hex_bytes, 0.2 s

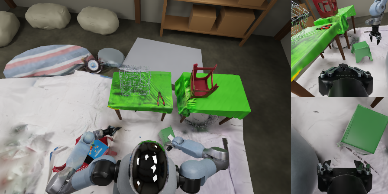R 276 1556 245, -5 100 3, 76 2 65, 78. L -203 1297 369, 75 52 41, 30 28 -91, 0. Camera 1773, 1 88 47, 100 -1 0

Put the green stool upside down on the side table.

85997A7598188306943E3800800800800800800FFF
